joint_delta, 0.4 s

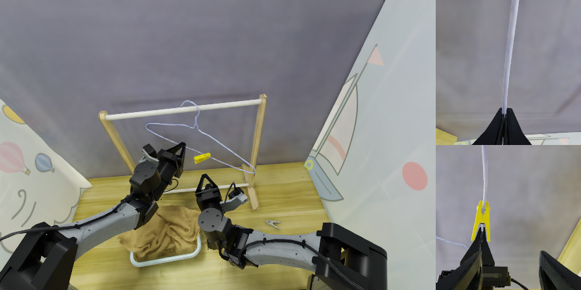R joints 62 91 43 39 55 89, 312 -21 227, 99 11 -8, -7 -15 -99, 51. L joints -32 96 51 45 -5 -87, 438 55 261, 89 -45 0, -2 -4 100, 3. Camera -46 -44 839, 64 -3 -77, -8 -100 -3

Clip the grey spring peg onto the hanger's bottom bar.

R484387389406437432501 L500500500500500500497
